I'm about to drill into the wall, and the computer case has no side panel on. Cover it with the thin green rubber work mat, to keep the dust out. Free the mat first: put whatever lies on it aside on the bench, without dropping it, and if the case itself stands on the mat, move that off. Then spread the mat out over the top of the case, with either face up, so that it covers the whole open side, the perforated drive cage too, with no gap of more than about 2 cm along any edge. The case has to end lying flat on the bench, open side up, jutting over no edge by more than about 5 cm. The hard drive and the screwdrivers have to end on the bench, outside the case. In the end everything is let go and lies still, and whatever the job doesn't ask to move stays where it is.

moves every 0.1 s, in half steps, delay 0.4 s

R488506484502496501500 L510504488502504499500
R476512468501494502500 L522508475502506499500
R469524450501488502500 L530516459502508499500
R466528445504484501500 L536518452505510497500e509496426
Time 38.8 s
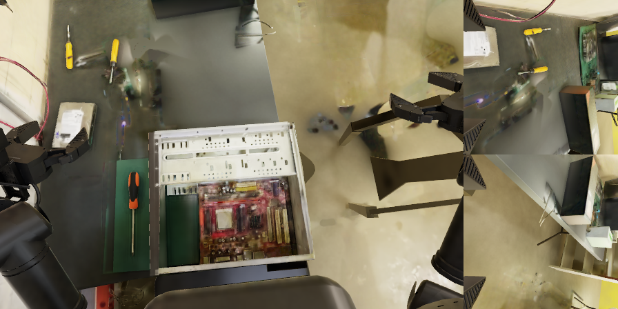C571 R601658347461556573587497549108e595651223 L404665324512557582599501485108e431661204

R469536439501484502500 L536524446505510497500e504490414
R469538439499484502486 L527526441504510499486
R474536439502484501486e502492434 L529526442503510497486
R472536438502482501488e506486433 L529526442503510497488
R479540434500484500482 L528522444504510499482e503472418
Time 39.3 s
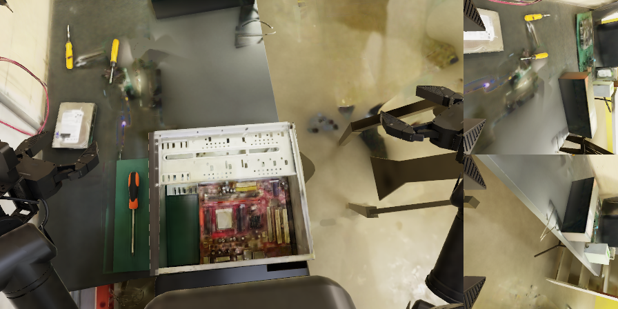C571 R593664336452553570581498558108e592652214 L412668315519553583597500478108e435660193

R477538435499484502487 L527524441504508499487e494464413
R477538435499484502491 L524528438502508501491
R488524461499492502500e518480459 L515520463
R491522460499492502488e521474456 L515518463501506496487e489470451
R481528441500486500488 L522516450505508497488e487460436
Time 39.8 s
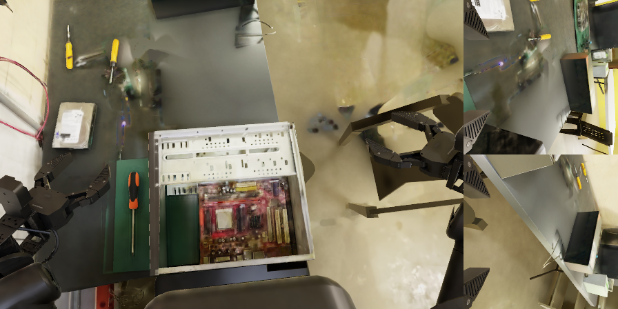C571 R586672321441551562571497570086e592650200 L420674301528548583595500468087e438655175

R476536431499486502490 L520532435502508501490
R476534431499486502484 L524528438502508499484
R477530433499488502487e515466448 L526526439503508497487e495452445
R477530433499488504491e523460448 L524524438503508497490e483448443
R476534425499486502485 L527528435501508496484
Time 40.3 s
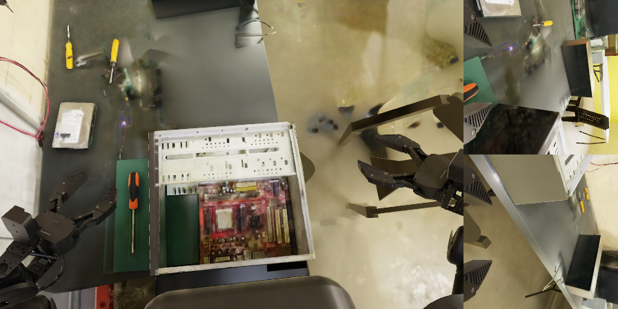C571 R581677308433549556563496578072e592646189 L425678290534545583593500462072e438647160

R475530426499488502488 L528524437501508496487
R474528430499490504491e510464459 L528522437503508497491e486454463
R476524431501490504485e519458462 L526522439503508497485e473450463
R476528425499488504487 L527526433501508496487
R475526428499490504490 L528522437503508497490
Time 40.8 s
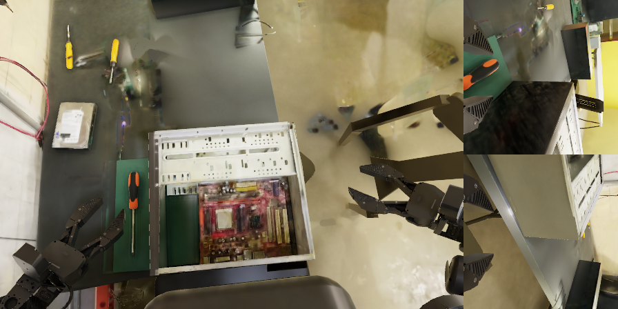C571 R574684291426547548553496585052e593639178 L432682275541540582589500455052e439637149

R485516456e516470480 L517514461e471468484
R483514456499496502487e524464480 L517514463501504498487e459464484
R476516437499490502488 L527514447502508499488
R473522428499492504491 L529522435501508496491
R474518430501494504485 L528518437503508497484e478472490
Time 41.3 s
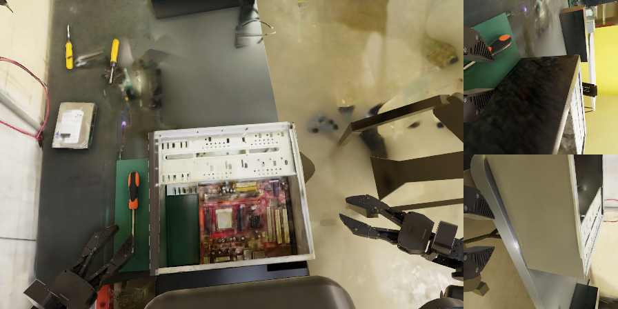C571 R569688276421544544547496588037e593632170 L438686262546536581587500450037e437628142

R470516429501494504487e514464479 L530516440503508497487e465470490
R470516429499494504491e523460484 L533518436501508496490
R481514451497494503500 L519512462
R481510457499496504491 L521510464501504498491e475486499
R472506446501496504491e507478490 L530508452505508497491e466486501
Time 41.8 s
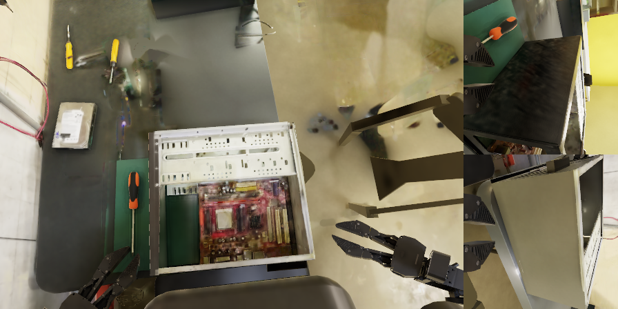C571 R562692259417540539540495591016e594626164 L446689247554531578582501443016e431621139

R466512430500496506494e508472486 L536516438501512496494
R462510427498496506494 L539514443501510496493
R458508434498498508500 L542508447503510497500
R457504438500500508500e496482486 L546506449503510497500e491496502
R448498448502502509500e499480487 L552500469501512496500e483494501
